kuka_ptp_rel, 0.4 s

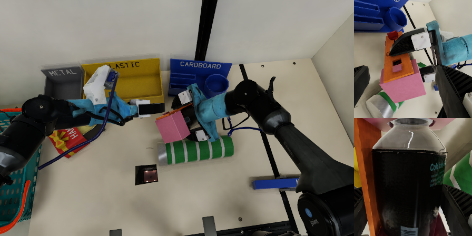R joints 8 100 -71 43 54 50, 372 -98 116, 19 58 -79, -86 -29 -42, 75. L joints -19 98 -77 -63 53 35, 374 -9 218, 25 -81 -52, -46 -58 67, 79. Camera 114 -36 706, 41 -7 -91, -13 -99 2

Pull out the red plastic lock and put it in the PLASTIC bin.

R: PTP_REL {A1 -0.51, A2 -3.22, A3 0.44, A4 -1.74, A5 -0.75, A6 -22.95}
R: GRIP(35.6)
L: PTP_REL {A1 0.31, A2 2.26, A3 -7.29, A4 -0.19, A5 0.70, A6 21.89}
L: GRIP(52.8)
